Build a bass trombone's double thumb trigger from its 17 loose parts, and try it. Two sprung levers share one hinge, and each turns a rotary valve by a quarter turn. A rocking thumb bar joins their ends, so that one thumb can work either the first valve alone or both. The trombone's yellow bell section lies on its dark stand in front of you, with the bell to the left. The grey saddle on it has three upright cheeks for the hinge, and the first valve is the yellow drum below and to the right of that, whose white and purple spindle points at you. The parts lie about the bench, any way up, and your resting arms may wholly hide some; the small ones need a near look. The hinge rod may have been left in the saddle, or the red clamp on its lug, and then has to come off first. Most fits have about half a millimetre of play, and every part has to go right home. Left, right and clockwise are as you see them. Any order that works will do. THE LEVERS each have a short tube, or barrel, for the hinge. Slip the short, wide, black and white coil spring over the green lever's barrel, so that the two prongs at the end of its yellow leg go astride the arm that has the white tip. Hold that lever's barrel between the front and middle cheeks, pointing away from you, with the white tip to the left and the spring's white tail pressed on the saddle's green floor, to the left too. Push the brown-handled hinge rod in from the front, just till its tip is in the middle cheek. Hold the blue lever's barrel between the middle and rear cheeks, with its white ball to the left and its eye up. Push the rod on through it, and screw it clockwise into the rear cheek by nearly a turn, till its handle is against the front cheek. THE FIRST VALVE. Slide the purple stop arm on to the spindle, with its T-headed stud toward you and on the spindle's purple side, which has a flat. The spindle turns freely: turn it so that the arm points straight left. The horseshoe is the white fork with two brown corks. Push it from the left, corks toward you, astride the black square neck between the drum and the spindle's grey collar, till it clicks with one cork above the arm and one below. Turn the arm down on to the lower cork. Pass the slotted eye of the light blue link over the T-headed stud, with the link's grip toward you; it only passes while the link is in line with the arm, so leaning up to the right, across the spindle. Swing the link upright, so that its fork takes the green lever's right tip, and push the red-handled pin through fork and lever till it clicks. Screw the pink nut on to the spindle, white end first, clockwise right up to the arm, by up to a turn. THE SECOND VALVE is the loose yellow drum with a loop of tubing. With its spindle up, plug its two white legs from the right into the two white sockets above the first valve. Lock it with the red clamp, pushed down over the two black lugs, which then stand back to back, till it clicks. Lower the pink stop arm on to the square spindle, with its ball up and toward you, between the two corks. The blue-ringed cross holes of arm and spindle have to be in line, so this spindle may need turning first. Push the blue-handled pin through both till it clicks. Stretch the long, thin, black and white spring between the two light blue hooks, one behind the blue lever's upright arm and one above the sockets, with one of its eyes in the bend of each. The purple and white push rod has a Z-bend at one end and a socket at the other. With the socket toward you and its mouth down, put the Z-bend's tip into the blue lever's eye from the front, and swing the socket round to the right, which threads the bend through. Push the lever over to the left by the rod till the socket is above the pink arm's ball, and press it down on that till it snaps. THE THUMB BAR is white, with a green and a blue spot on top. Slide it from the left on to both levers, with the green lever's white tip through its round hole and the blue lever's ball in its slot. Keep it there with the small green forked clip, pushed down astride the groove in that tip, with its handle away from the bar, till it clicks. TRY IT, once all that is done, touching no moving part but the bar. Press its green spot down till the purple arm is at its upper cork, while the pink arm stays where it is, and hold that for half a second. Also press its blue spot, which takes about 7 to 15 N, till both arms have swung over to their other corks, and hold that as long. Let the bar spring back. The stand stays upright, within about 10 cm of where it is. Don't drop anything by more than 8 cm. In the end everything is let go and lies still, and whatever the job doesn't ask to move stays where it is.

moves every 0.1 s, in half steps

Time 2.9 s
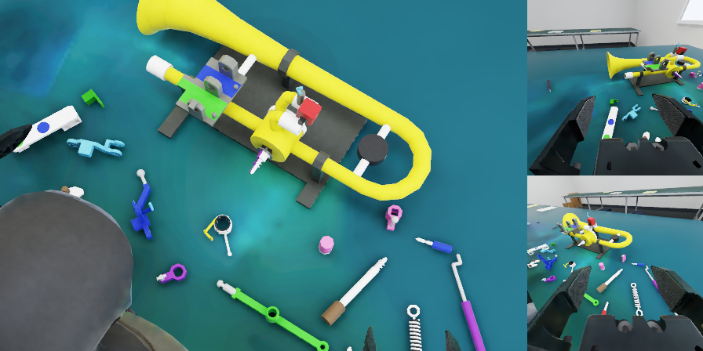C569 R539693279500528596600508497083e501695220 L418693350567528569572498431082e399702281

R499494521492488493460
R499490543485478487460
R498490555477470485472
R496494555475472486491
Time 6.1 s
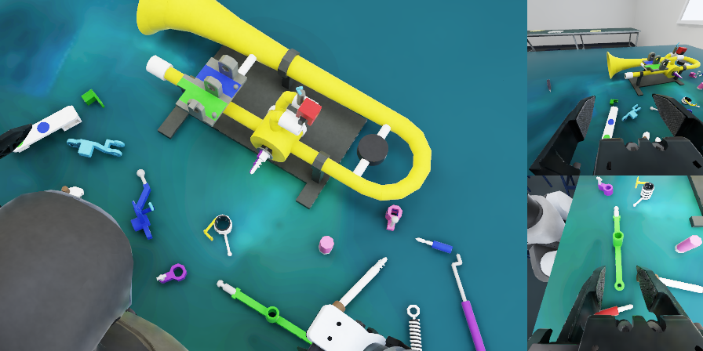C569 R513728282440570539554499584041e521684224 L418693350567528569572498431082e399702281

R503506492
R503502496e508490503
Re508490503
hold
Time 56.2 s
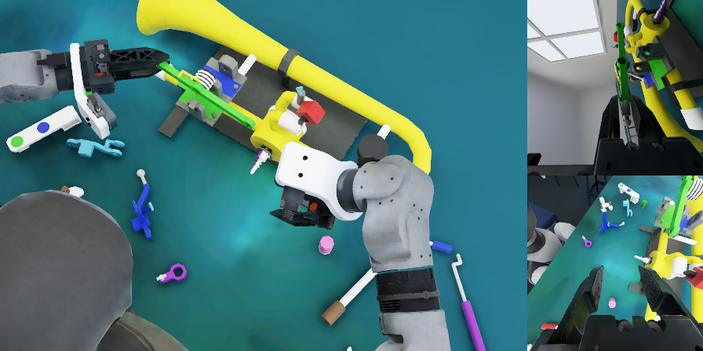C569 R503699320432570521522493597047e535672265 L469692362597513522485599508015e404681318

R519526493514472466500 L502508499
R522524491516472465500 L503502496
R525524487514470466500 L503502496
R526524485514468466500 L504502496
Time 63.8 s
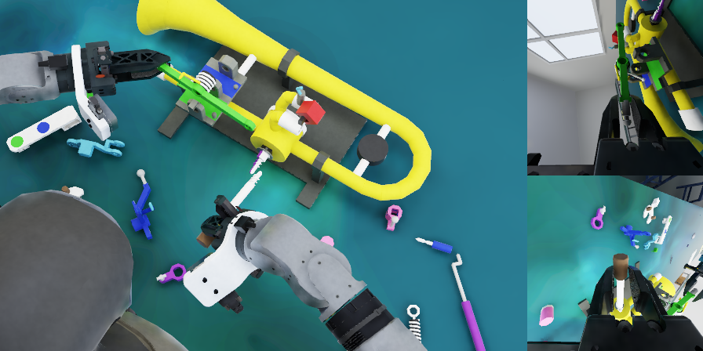C569 R479711313447578534441437550018e534677262 L469693362597514521484598508015e404681318

R440480532521496519490
R442480531521496519490
R439480535521496521490
R443482533521496519490
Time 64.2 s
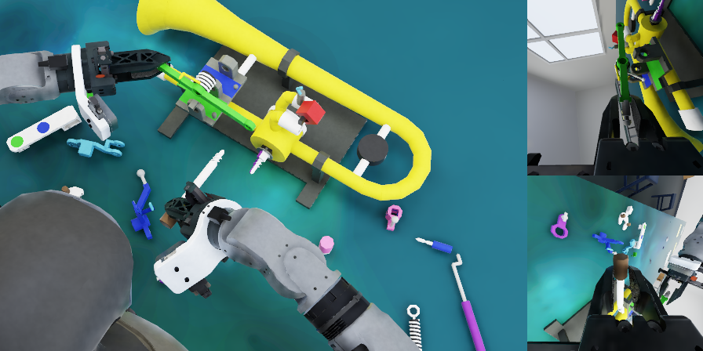C569 R468707318436565540449424541018e530683267 L469693362597514521484598508015e404681318

R452484529519496515490
R460486522515496513490
R463488521514496511490e477524516
R470490515511498508490e478522513
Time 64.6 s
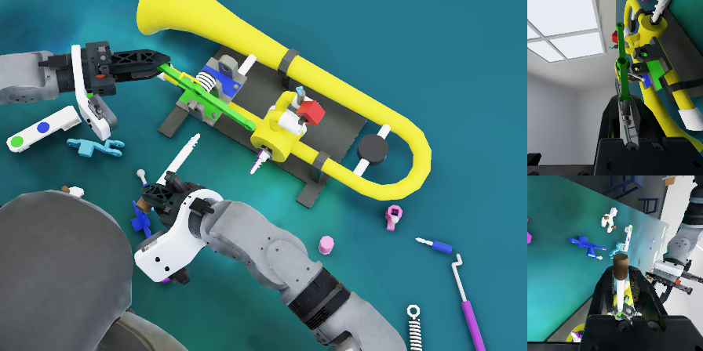C569 R461705322430556544455417534018e526687271 L469693362597514521484598508015e404681318

R479492513510498506490
R491494513508500503490
R494494514506498504490
R494492514506498504490
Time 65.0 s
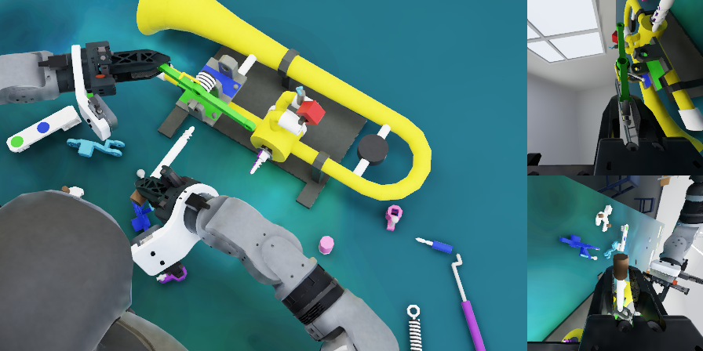C569 R459705324429554545457416532018e525688272 L469693362597514521484598508015e404681318

R494492514506498504490
R494492514506498504490
R494492514505498502490
R493492513
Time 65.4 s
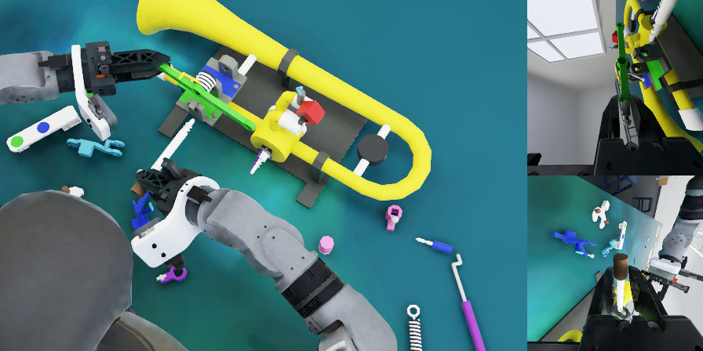C569 R459705327429552546457415530018e524688273 L469693362597514521484598508015e404681318

R492494506
R494494501
R493494499
R493494499
R493494499
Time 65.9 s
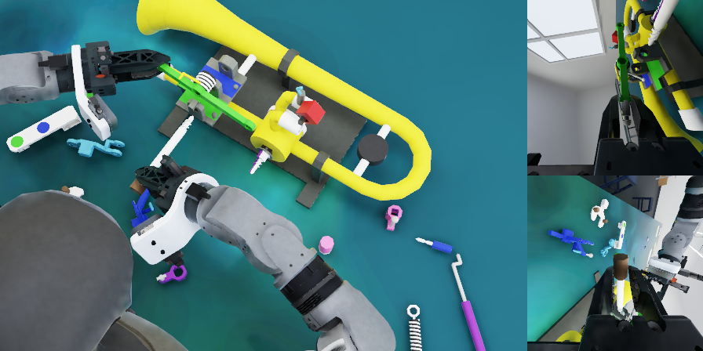C569 R459704328428552546458415530018e524688274 L469693362597514521484598508015e404681318

R496496500
hold
hold
hold
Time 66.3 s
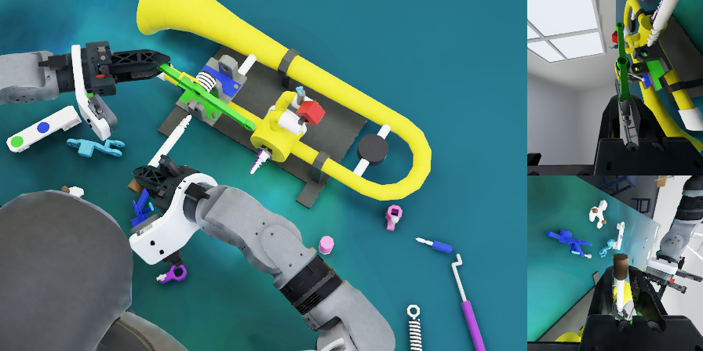C569 R458704328428551546458414529018e524688274 L469693362597514521484598508015e404681318

hold
L500496500497500499490
L499494498
L499500498
L498506501
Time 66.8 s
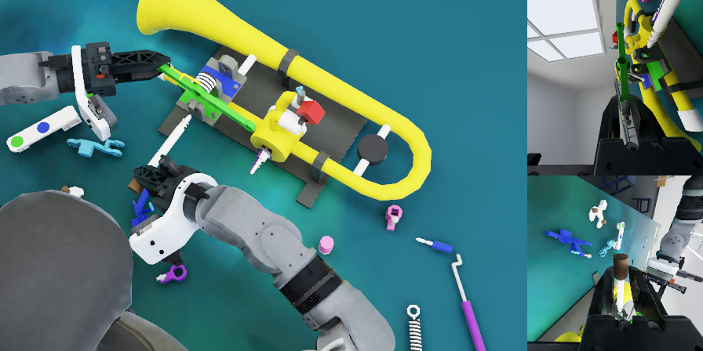C569 R458704328428551546458414529018e524688274 L469693362597513521485599507015e404681318

L499508503
L499514503
L500514500
L500512500
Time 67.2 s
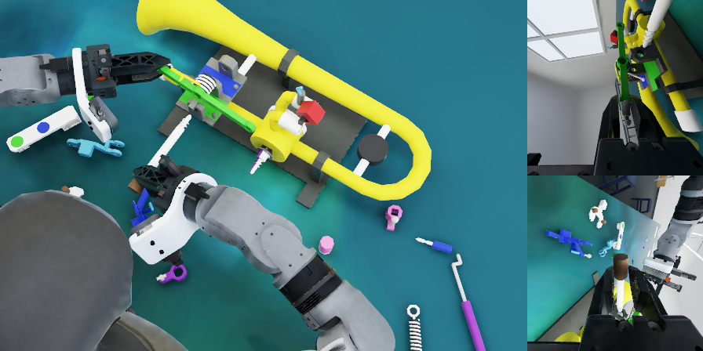C569 R458704328428551546458414529018e524688274 L469694362597513521485599507015e405682318

L500514500
L500518500
L498516501
L498516501
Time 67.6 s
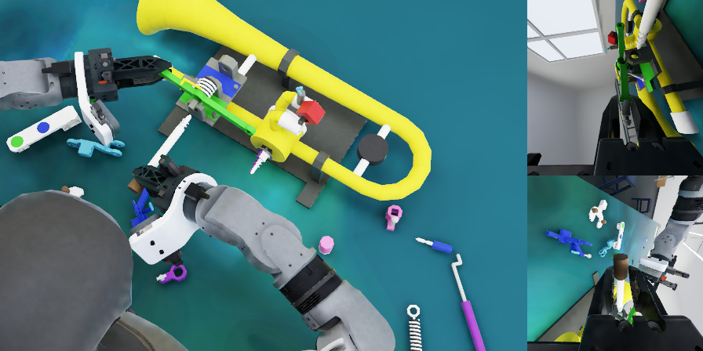C569 R458704328428551546458414529018e524688274 L469696362597513521485599507015e405682318

L498518501
L500514500
L500518500
L500522500
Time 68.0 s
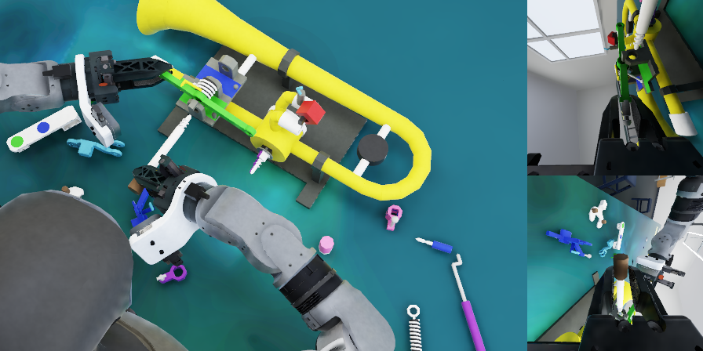C569 R458704328428551546458414529018e524688274 L469697362597511521488599507015e406683318

L498524501
L496520502496500506490
L496518502496498506490
L498516501496500506490
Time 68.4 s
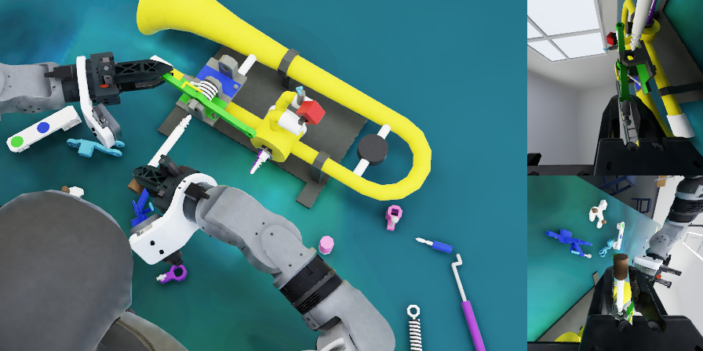C569 R458704328428551546458414529018e524688274 L469698362597511520488599507015e406683318

L498514501
L497512499
L497512499
L498510501
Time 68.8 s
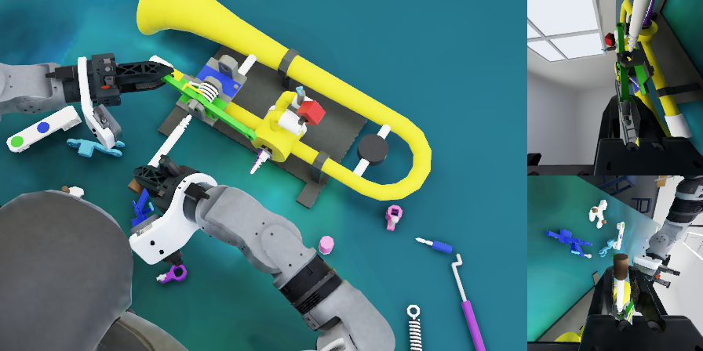C569 R458704328428551546458414529018e524688274 L469699362597512520486599506015e406683318

L496506502
L498506501
hold
hold
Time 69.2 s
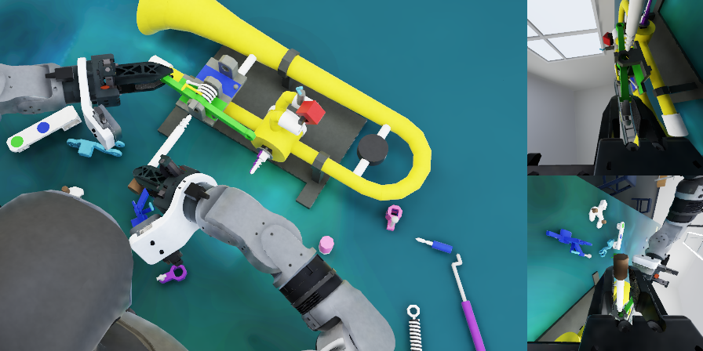C569 R458704328428551546458414529018e524688274 L469700362597513521485599506015e406683318

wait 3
L499504503507498496490
L501506506514498493490
L501506506513498494490
L500504504505498497490
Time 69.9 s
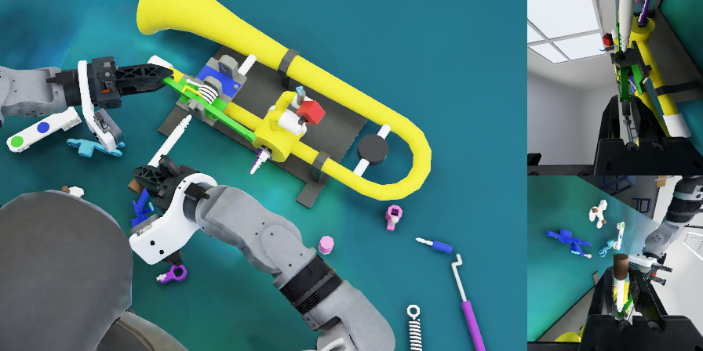C569 R458704328428551546458414529018e524688274 L469701362597509521488599511015e407684318

L498502505
L498502505
L498502505
L500502504
L500502504
L500500504
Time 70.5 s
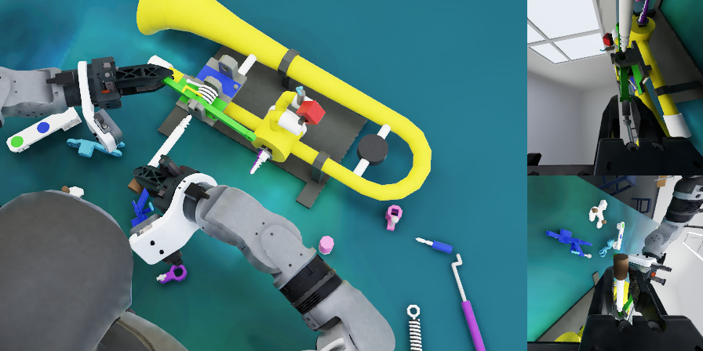C569 R458704328428551546458414529018e524688274 L469701362597509521489599511015e407684318

L500500504
L500500504
R502500504 L500500504
R504498507503498501490 L500500504
R504498507 L500500504
R504500504 L500500504
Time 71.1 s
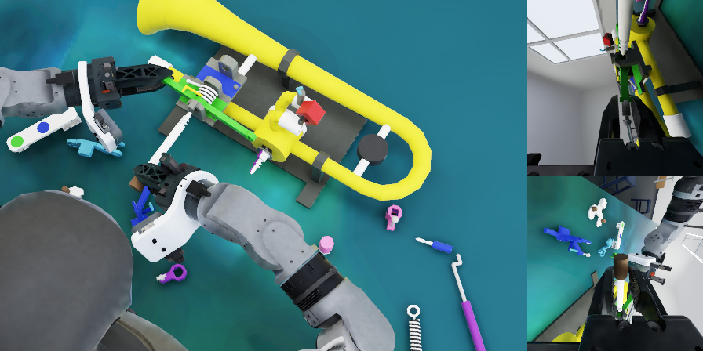C569 R459704329427551546457414527018e524687274 L469701362597509521489599511015e407684318

R504500503 L500500504
L500500504
L500500504
L500500504
L500500504
L500500504
L500500504
R501498502499502498490 L500500504
R501496502 L500500504
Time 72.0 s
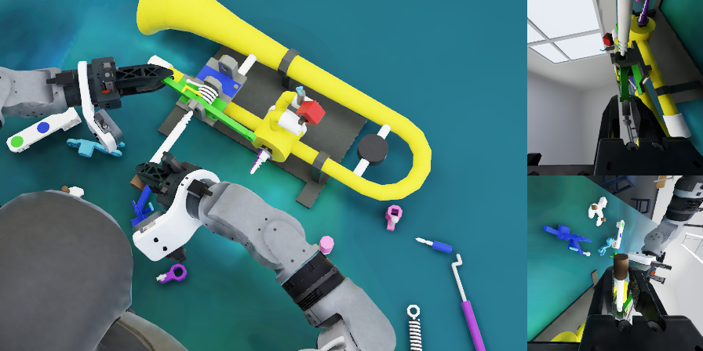C569 R459704329428551547457414527018e524687274 L469701362597509521489599511015e407684318

R504498503 L500500504
R503498505 L500500504
R504500507 L500500504
R504500509 L500500504
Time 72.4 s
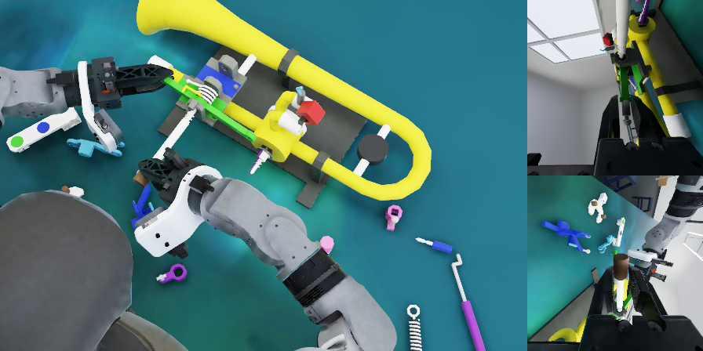C569 R460704330428552547457414528018e524686275 L469701362597509521489599511015e407684318

R504500509
R504498507 L500500504
R504498509 L500500504
R504498509 L500500504
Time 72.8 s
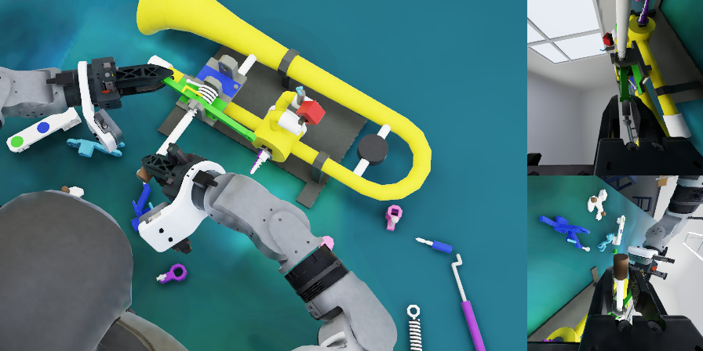C569 R461704332428552547456414528017e524686276 L469701362597509521489599511015e407684318

R504500509
R504500509 L500500504
R505498511 L500500504
R504498509
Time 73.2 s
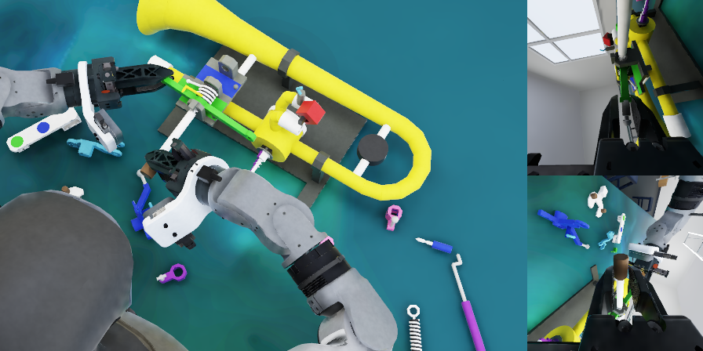C569 R462704333428552547456414528017e524685277 L469701362597509521489599511015e407684318

R504498509
R505498511
R506498513 L500500504
R510498515
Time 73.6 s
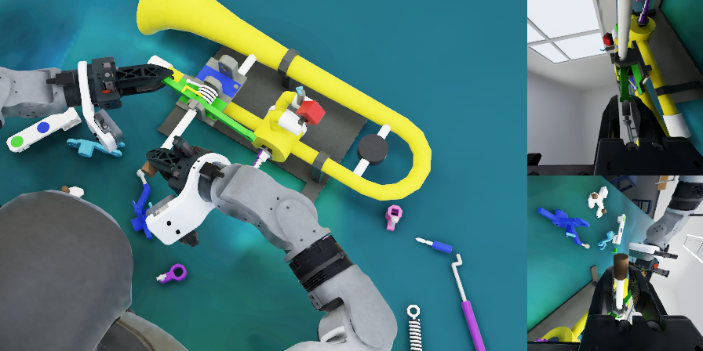C569 R462704334427552545456414527017e524684277 L469701362597509521489599511015e407684318

R512498519
R515498521
R510500515
R511498517
